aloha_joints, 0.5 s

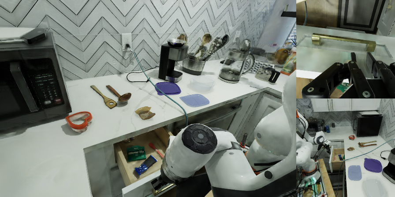R joints -19 -21 80 -167 15 164 60, 252 248 -87, 22 -12 -97, 28 96 -6, 26. Camera 137 527 468, 52 -67 -54, -77 -64 5
[-0.337, -0.364, 1.399, -2.907, 0.270, 2.855, 1.055, 0.29]

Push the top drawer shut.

[-0.735, -0.388, 1.608, -2.875, 0.143, 3.015, 1.024, 0.30]
